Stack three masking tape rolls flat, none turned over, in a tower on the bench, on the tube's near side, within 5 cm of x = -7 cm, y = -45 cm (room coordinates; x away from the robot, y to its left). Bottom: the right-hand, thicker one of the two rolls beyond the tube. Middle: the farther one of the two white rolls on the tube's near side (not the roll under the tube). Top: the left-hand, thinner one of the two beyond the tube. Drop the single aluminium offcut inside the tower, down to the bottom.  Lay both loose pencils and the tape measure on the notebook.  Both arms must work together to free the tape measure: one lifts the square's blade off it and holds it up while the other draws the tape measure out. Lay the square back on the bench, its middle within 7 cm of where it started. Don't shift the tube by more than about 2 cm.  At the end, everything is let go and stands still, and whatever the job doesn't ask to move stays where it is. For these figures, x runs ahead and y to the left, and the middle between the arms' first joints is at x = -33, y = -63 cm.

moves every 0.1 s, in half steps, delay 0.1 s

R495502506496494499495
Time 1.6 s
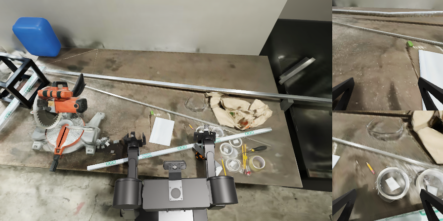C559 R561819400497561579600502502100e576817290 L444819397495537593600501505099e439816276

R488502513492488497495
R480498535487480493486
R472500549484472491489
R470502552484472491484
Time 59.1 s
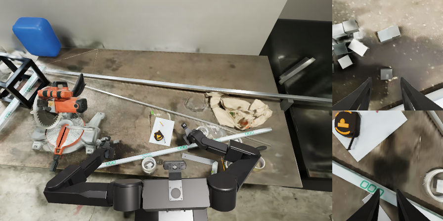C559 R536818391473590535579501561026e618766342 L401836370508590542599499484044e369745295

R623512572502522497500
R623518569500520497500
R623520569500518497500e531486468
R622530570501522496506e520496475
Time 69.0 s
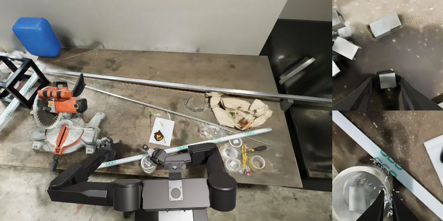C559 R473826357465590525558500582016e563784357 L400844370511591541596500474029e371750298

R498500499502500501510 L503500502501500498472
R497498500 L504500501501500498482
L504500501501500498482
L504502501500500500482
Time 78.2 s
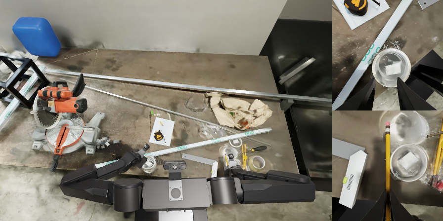C559 R595824341505592539600492506005e646738303 L459808348533590527571495429033e375757303

R367476579507496515496 L372488555504494508500
R379488576507496510496 L389492551505494506500
R381496572506496509496e427610595 L403494546505492506500e487448466
R386500573504498505496e416594603 L447494529502494504500e496478482
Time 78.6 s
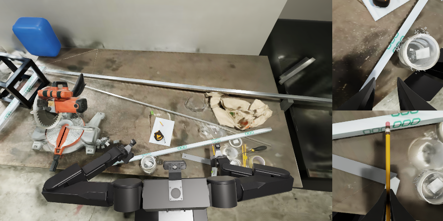C559 R572821355499591541600498507005e637759317 L440807357532590530571498430033e368741295

R394504576 L473498513502494504500
R396502580 L495502496
R399498582 L496502495
R397500581504500501496 L497502493
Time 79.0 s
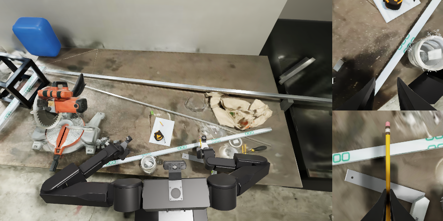C559 R553821368498592540600499506005e620770336 L437806360530590532573500432033e368739293

R396498583e398528577 L497502493
R400498581e399524565 L497502493
R401504579 L497502493
R400496584504504501496 L497502493
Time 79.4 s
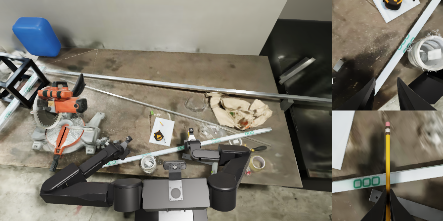C559 R534822382498591541600499506005e601774351 L437806360530590532573500432033e368739293

R399494582 L497502493
R398498580 L497502493
R402502582 L497502493
R407518578502506501496 L496500495
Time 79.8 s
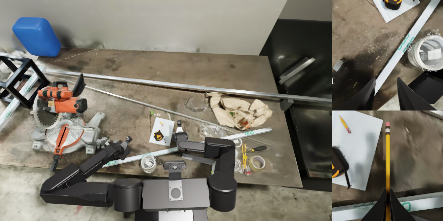C559 R515823396498591541600500506005e582776359 L437806359530590532573500432033e368739293

R409532575500508500496
R433558553498506499496
R457576533e435552471
R486588502493506500496e465558460
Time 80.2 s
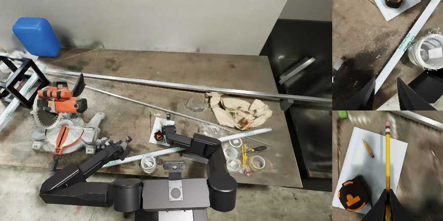C559 R501830409497590544600500506005e567780360 L436806359530590532573500432033e368738293

R499584492494506498496
R493554493
R487536493
R485522489
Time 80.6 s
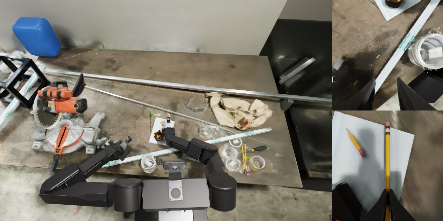C559 R503841410500590544600499504005e565787355 L436806359530590532573500432033e368738293

R485514487
R485508489
R484506491
R484506491
R484506491
R483506490
R483506490
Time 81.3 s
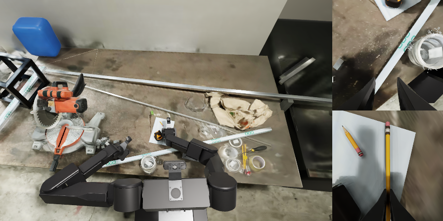C559 R502842409500590543600499503005e564788355 L436806359530590532573500432033e368738293

R487504491
R493506493
R493506493
R493506493
R493506493
R493506493
R495504494
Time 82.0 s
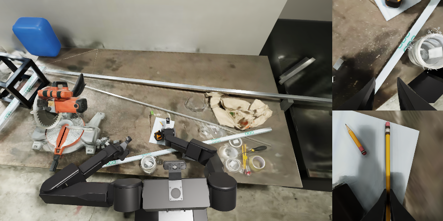C559 R501843408499591542600499504005e563788354 L436806359530590532573500432033e368738293

R497500498
hold
hold
R498500499500500500518
R498500499500500500518
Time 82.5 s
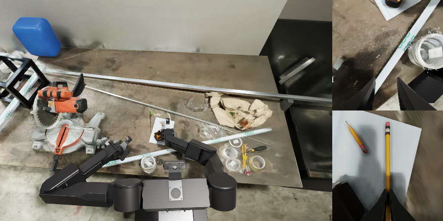C559 R501843408499591542600499504008e563788354 L436806359530590532573500432033e368738293

R498500499500500500514
hold
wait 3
R497472500
R500446500
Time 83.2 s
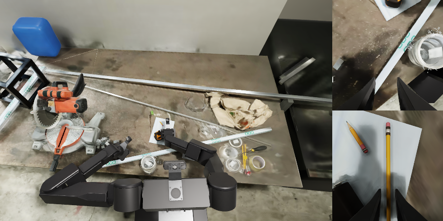C559 R501843407500592540600499502022e564787355 L436806359530590532573500432033e368738293

R504406505506496502500
R514374518512496501500
R559390513513496499500
R586420497511496498500
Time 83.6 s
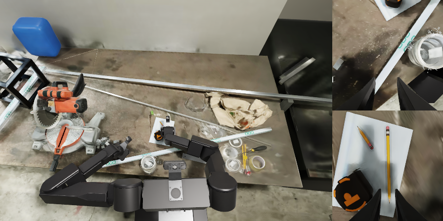C559 R503826405498592539600501503022e570781359 L436806359530590532573500432033e368738293

R608452479507498497500
R606460475507496500500
R589464483507496500500
R574474482506498499500
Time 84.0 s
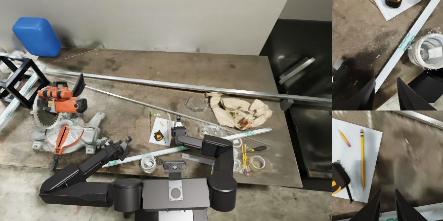C559 R523821400499591540600500503022e586775358 L436806359530590532573500432033e368738293

R539482491
R516490494
R506494499
R506494499
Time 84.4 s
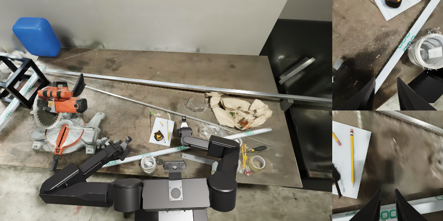C559 R527819399499591541600500503022e593774356 L436806359530590532573500432033e368738293

R506494499
R506494499
R504494501
R504494501
R506494499
R504494501
R504494501
R504494501
R504494501
R504494501
R506496499
R507498500
R507500500
